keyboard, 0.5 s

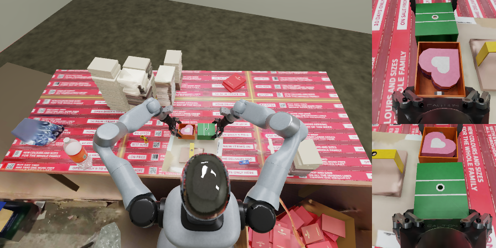R 143 1142 711, -51 86 2, 4 0 100, 93. L -46 1143 720, 56 83 -6, -10 0 -99, 86. Camera 1192, -1 83 56, 100 2 0

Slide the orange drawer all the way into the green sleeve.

R> x41 L> d13 r1 w1 l1 x41
